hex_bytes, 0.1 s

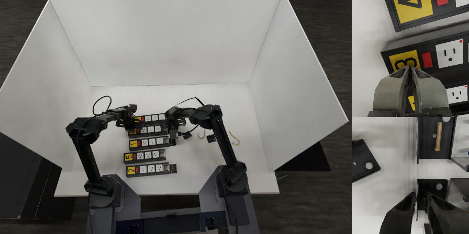R -40 1056 511, 1 100 -2, -99 0 -10, 9. L -279 1015 480, 0 100 -1, 99 0 -15, 0. Camera 1071, -2 87 49, 100 2 0

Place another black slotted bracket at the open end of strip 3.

7FE81C801800800800C197FC7FC803800800800FFF
